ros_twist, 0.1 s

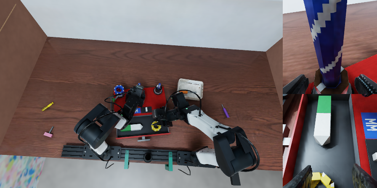R 182 -15 91, -14 79 -60, 98 18 0, 44. L 353 79 90, 90 -25 -36, -27 -96 -2, 47. Camera -15 52 931, 38 1 -92, 7 -100 1

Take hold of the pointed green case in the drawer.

right_twist: {linear: {x: 0.000, y: 0.000, z: 0.000}, angular: {x: 0.00, y: 0.00, z: 0.00}}
right_gripper: {position: 0.044}
left_twist: {linear: {x: -0.091, y: 0.030, z: 0.049}, angular: {x: 0.01, y: -0.05, z: -0.02}}
left_gripper: {position: 0.048}
